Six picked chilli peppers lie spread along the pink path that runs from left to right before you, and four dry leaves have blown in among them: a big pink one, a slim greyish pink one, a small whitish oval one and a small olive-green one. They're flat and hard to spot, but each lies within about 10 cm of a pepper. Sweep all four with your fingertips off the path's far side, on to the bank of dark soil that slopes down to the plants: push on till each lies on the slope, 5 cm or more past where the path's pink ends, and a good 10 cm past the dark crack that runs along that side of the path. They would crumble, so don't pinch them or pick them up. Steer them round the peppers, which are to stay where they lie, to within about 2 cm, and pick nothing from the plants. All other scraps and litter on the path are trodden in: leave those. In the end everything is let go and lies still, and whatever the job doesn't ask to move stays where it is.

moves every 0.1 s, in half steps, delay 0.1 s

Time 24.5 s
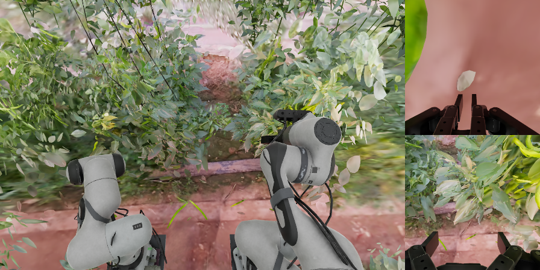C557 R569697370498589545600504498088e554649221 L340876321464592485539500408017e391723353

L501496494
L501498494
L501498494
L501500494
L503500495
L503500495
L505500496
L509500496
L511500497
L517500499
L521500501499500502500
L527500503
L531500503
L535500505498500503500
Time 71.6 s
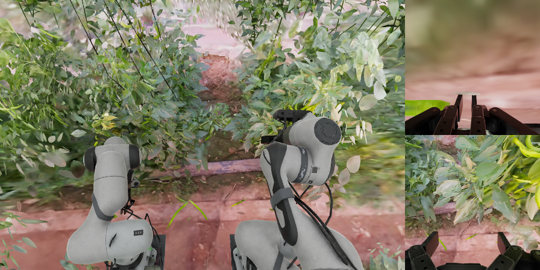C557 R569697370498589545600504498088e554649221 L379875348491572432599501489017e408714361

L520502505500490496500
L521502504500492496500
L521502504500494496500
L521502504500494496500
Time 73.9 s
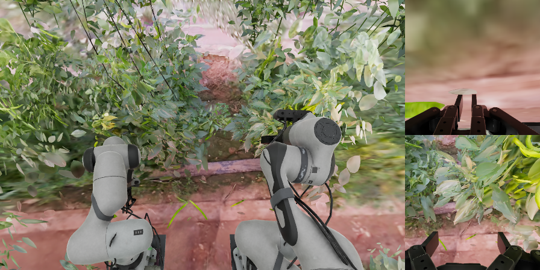C557 R569697370498589545600504498088e554649221 L381875348493573432599498487017e409714361

L487504475502522504500
L488502485502508504500
L487502494502496504500
L487502501503486502500
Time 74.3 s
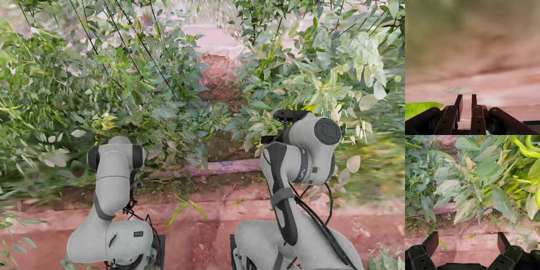C557 R569697370498589545600504498088e554649221 L382875347488572432598498481017e411714361

L489502507503480502500
L491502511501476503500
L491502518501474503500
L491502522501474503500
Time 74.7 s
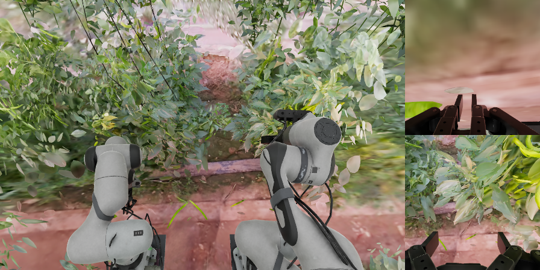C557 R569697370498589545600504498088e554649221 L382875348496573431600498491017e408714361

L491502525501476506500
L492502524501478506500
L492504524500484504500
L491504525500490504500
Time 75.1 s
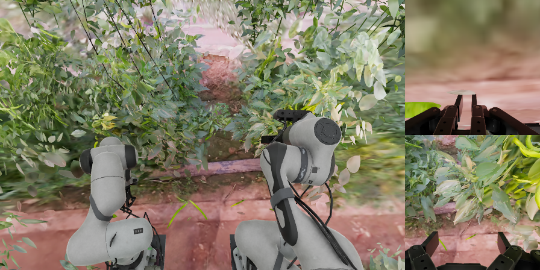C557 R569697370498589545600504498088e554649221 L382875350504573432600497502017e405715360

L491502525499494506500
L491504522500498507500
L491498506500498507500
L490494489500498507500e491490499
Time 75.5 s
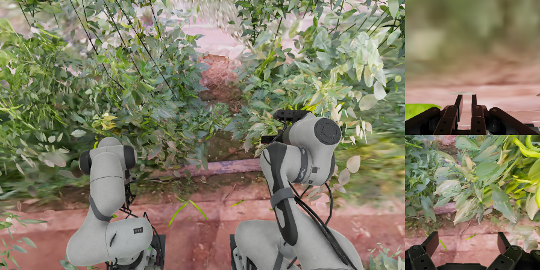C557 R569697370498589545600504498088e554649221 L382875353505573431600497504017e404716359

L490498482500502507500e494492499
L490504478501508506500
L490504482501504506500
L490502486501498506500
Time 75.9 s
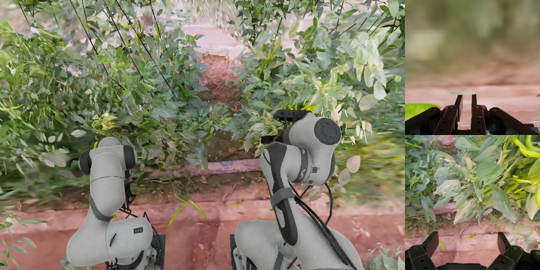C557 R569697370498589545600504498088e554649221 L382875353504573431600497503017e404716359

L490502494501498506500
L490502501
L490502505
L489502510
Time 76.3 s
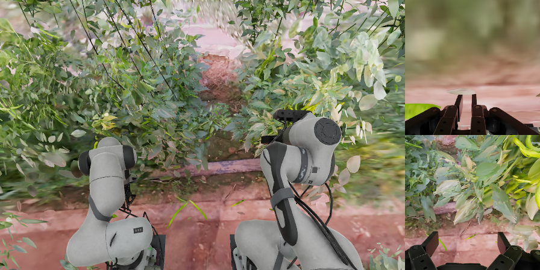C557 R569697370498589545600504498088e554649221 L382875353505573431600497504017e403716359

L488502516
L487504520500500507500
L486504522500500507500
L486504527500500507500
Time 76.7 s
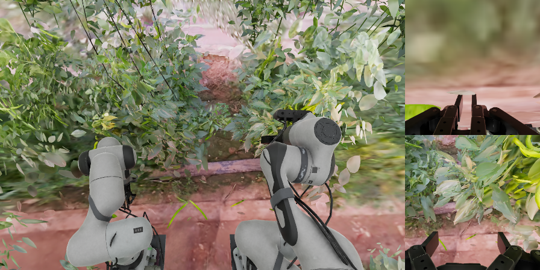C557 R569697370498589545600504498088e554649221 L383875355506573432600497505017e403716359

L484504525499502506500
L484502525499502506500
L483504520499502506500
L484504518500502507500
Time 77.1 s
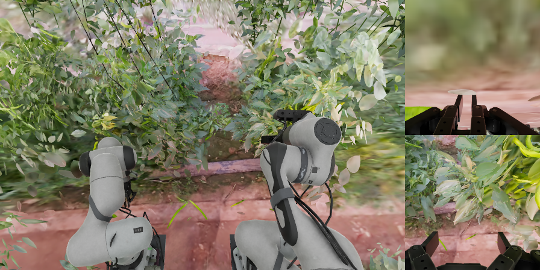C557 R569697370498589545600504498088e554649221 L383875358506573432600497505017e403717359

L483498504500502507500
L483494489500502507500
L483500485500502507500
L485504479500502507500
L485504483500502507500
L484502488500502507500
L484504495500502507500e488500497
L483504501500502507500e489502495
L483504508500502507500
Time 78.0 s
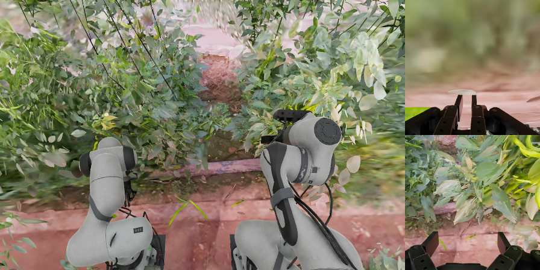C557 R569697370498589545600504498088e554649221 L383875358506572431600497505017e403718359

L483502515500502507500
L482504522500502507500
L480504528500502507500
L480504528500502507500
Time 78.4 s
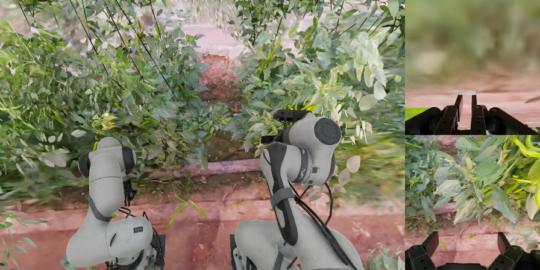C557 R569697370498589545600504498088e554649221 L383875360506573432600496505017e402718358

L480504528500502507500
L479504527500502507500
L479504527502502508500
L479498508499502509500
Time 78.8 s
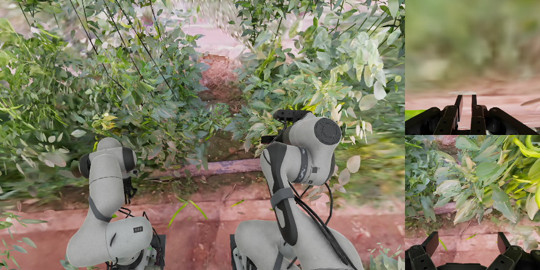C557 R569697370498589545600504498088e554649221 L383875364507573432600496506017e402720358

L481494488499502509500
L482500479499502509500
L483504475499504509500
L482504479499504509500
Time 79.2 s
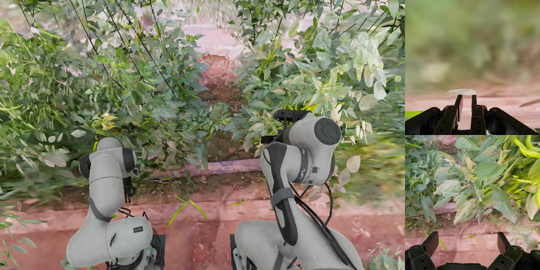C557 R569697370498589545600504498088e554649221 L383875364507573432600496506017e402720358

L482502484499504509500
L480502490499504509500
L482504496499504509500
L481504500499504509500
L481504504499504509500
L479504511499504509500
L479504518499504509500
L479504522499504509500
L479504527499504509500
L479504529499504509500
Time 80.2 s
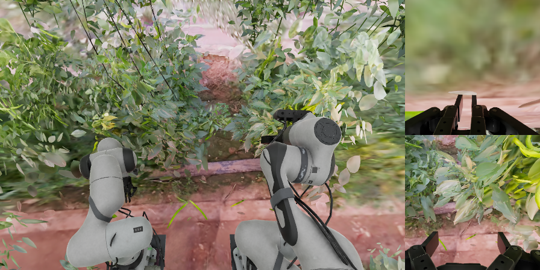C557 R569697370498589545600504498088e554649221 L383875367507573432600496506017e403721358

L480504525499504509500
L478504520499504509500e493518493
L478504517499504509500
L478504512499502509500
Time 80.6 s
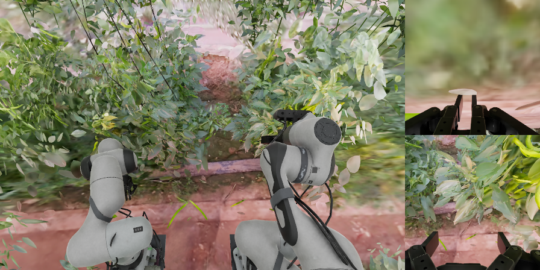C557 R569697370498589545600504498088e554649221 L383875369506573431600496505017e403723357

L479504511501502510500
L478504510501502510500
L479504508501504510500
L479504508501504510500
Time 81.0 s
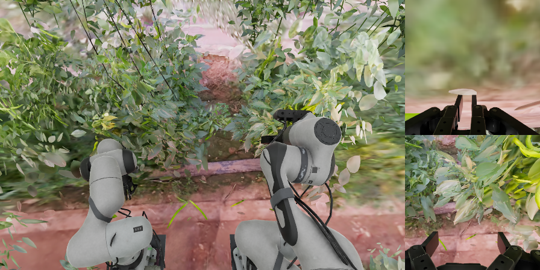C557 R569697370498589545600504498088e554649221 L383875370507572431600496506017e402724357

L479504508501504510500
L479504508502502508500
L481504504501502506500
L488504500
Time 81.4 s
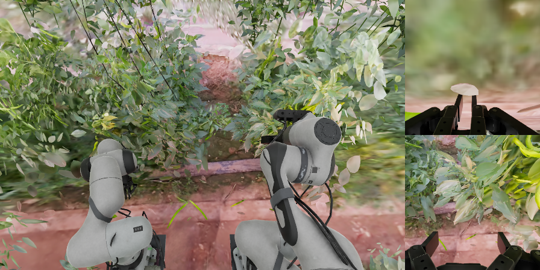C557 R569697370498589545600504498088e554649221 L381875371503573432600500505017e402724357

L496502495
L501502494
L503502492
L503502492
L503502492
L503502492
L503502492
L503502492
L503502492
L503502492
L505498484
L507494474
L507498469
L508504465
